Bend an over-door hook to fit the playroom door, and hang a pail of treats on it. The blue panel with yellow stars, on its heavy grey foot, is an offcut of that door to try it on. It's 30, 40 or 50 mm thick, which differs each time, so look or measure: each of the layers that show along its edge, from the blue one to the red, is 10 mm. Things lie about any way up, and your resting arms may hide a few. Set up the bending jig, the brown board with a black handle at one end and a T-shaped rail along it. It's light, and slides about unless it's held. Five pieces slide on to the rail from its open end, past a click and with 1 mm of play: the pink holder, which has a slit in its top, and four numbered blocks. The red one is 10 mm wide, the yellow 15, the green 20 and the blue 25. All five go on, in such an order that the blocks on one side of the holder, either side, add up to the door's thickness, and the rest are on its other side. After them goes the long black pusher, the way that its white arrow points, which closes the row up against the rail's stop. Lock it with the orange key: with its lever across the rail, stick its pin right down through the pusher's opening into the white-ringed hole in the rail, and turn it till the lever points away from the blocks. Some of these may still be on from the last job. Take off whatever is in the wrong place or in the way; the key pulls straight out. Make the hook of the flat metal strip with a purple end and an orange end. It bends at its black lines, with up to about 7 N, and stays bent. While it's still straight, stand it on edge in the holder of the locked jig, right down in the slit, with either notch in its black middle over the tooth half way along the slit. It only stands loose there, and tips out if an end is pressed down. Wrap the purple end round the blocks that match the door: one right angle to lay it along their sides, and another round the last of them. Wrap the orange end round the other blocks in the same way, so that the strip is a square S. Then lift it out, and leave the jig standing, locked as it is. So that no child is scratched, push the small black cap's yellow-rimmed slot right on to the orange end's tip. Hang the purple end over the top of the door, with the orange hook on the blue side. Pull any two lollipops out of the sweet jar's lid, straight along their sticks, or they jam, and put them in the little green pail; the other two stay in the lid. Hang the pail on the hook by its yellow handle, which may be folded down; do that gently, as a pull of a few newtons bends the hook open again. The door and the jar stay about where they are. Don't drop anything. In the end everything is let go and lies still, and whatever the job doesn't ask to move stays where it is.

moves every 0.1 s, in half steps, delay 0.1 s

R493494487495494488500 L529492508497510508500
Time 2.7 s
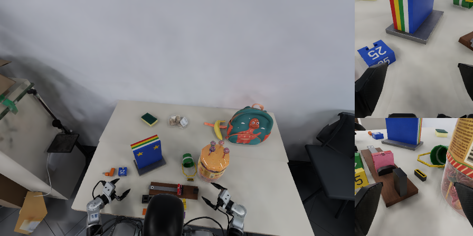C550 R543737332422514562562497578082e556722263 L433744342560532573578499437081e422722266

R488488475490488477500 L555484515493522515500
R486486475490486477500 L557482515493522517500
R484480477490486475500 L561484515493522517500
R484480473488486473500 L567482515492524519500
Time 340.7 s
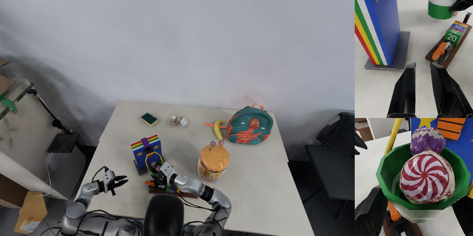C550 R476719351422536552556502583062e551705307 L441725342582536545550497413014e411679288

R498496502
R498496500
R498496500
hold
hold
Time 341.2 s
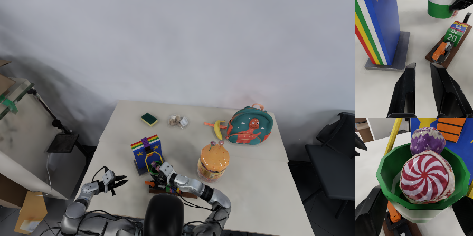C550 R476718351422535552556502583062e551705307 L441725342582536545550497413014e411679288

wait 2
R495500510
R490498521500498500490
R487500531
R489504533498498498490
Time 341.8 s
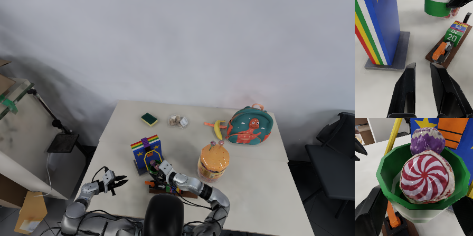C550 R474717354421534551555502583062e549704309 L441725342582536545550497413014e411679288

R487506533
R489506535498498498490
R494518523
R501530512
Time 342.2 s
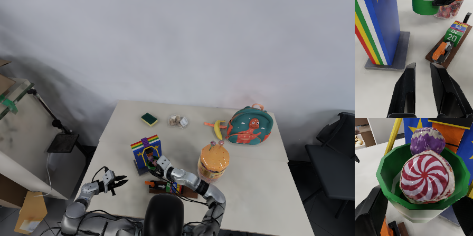C550 R471717359420535549554503584062e545704311 L441725342582536545550497413014e411679288

R502546504
R500562500
R500568500
R500568500
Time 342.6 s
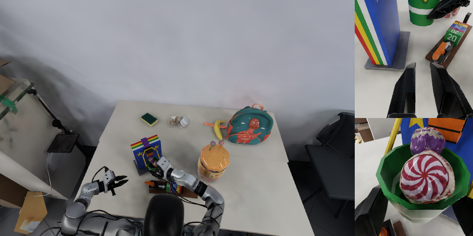C550 R471724360420535549554504584062e544707310 L441725342582536545550497413014e411679288

R497562508
R493554515
R495538512
R497530514
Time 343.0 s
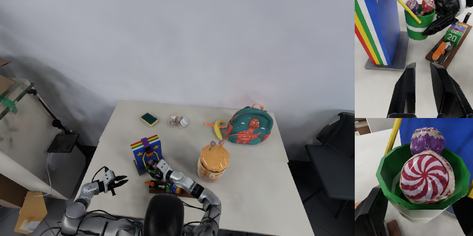C550 R470734362420534550554503584062e541711309 L441725342582536545550497413014e411679288

R495526514
R491524515
R495516512
R495512510
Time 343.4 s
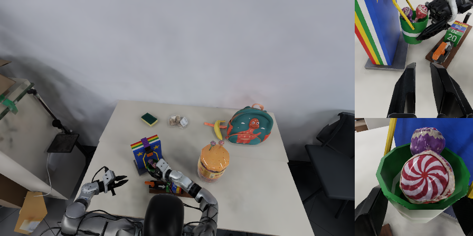C550 R469736364420534550554504584062e538712310 L441725342582536545550497413014e411679288

R495512508
R493512511
R493512511
R495510508
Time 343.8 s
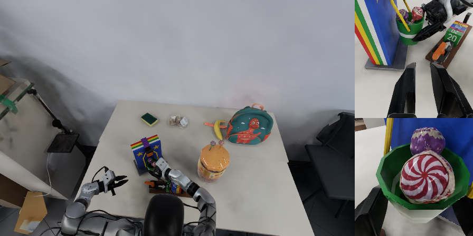C550 R468738366421535550554504584062e535712310 L441725342582536545550497413014e411679288

R496508502
R498506498
R498504496
R498504496
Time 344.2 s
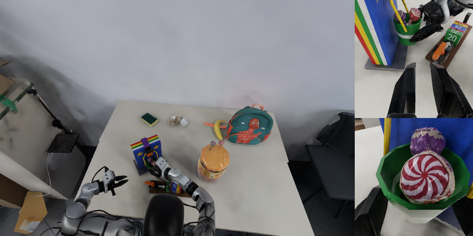C550 R468738367421535550555504584062e534712311 L441725342582536545550497413014e411679288

R498504496
R498504496
R498504498
hold
hold
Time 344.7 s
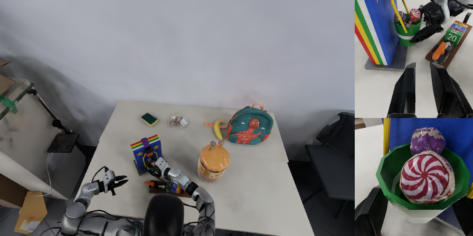C550 R468739367421535550554503584062e534712311 L441725342582536545550497413014e411679288

hold
hold
R502500500500500500520
R500500500500500500520
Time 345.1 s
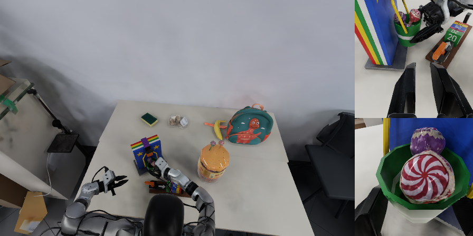C550 R467739367421535550554503584063e534712311 L441725342582536545550497413014e411679288

R500500500500500500517
hold
hold
hold
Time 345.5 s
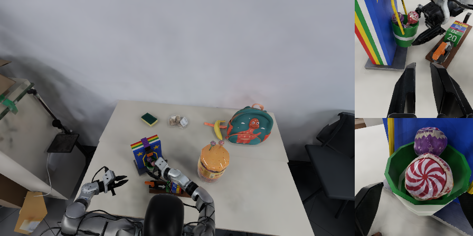C550 R467739367420535549554503584080e535712311 L441725342582536545550497413014e411679288

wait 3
R517492489
R534484479
R543476466
R539472463
R539468463
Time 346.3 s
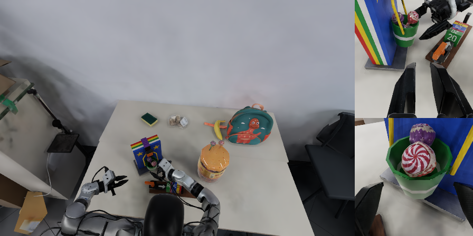C550 R474737364421536550554501584080e541711309 L441725342582536545550497413014e411679288

R537468465
R532472471
R538464469
R547458464
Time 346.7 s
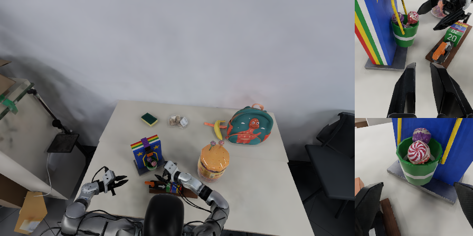C550 R481732359421536550554501584080e550709305 L441725342582536545550497413014e411679288

R536468473
R509482483
R498494494
hold
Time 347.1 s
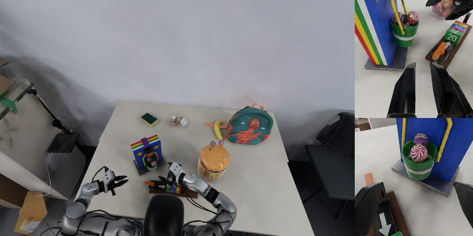C550 R486727355421535549553501585080e556706302 L441725342582536545550497413014e411679288

hold
hold
hold
hold
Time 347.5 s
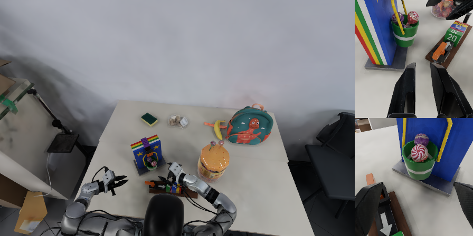C550 R486727355420535549553503585080e556706302 L441725342582536545550497413014e411679288

hold
hold
hold
hold
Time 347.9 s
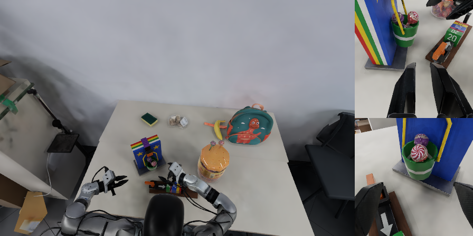C550 R486727355420535549554503584080e556706302 L441725342582536545550497413014e411679288

hold
hold
hold
hold
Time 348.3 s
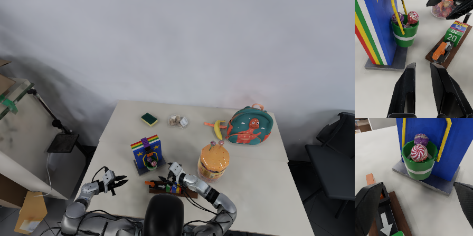C550 R486727355420535549554503584080e556706302 L441725342582536545550497413014e411679288

hold
hold
hold
hold
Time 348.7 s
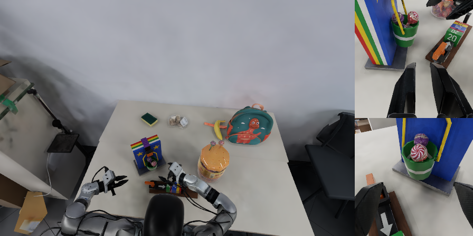C550 R486727355420535549554503584080e556706302 L441725342582536545550497413014e411679288

done
